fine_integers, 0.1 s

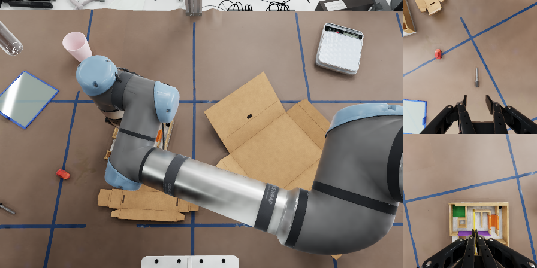R 470 171 58, 0 0 -100, -21 -98 0, 4. L 277 571 99, 5 1 -100, -88 47 -3, 50. Camera 189 -20 792, 35 -1 -94, -1 -100 1
47033,17106,5792,31215,-3352,-64,372,27728,57143,9890,-15970,26535,-218,5049

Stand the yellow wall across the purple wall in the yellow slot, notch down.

47004,17267,5798,31219,-3341,-53,31,27430,58188,8968,-16417,26214,415,5001
